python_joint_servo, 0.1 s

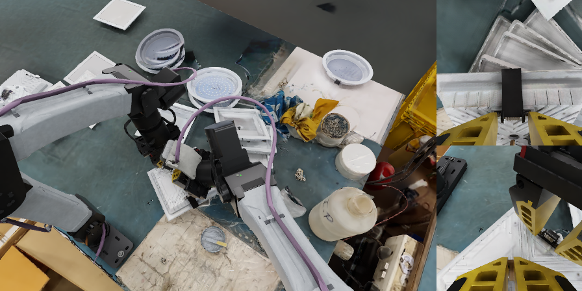R joints 56 125 100 -28 -38 -39, 215 200 121, -25 74 -62, 95 32 0, 4. L joints -3 87 61 -66 17 -66, 243 249 93, -5 -28 -96, 89 -44 8, 24. Camera 95 1 689, 37 26 -89, 57 -82 0
right.servo_j([0.986, 2.181, 1.749, -0.482, -0.671, -0.674])
right.gripper.move(0.004)
left.servo_j([-0.053, 1.527, 1.073, -1.155, 0.290, -1.146])
left.gripper.move(0.024)

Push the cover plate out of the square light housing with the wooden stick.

right.servo_j([0.979, 2.192, 1.715, -0.470, -0.641, -0.687])
right.gripper.move(0.000)
left.servo_j([-0.049, 1.531, 1.074, -1.156, 0.320, -1.142])
left.gripper.move(0.000)
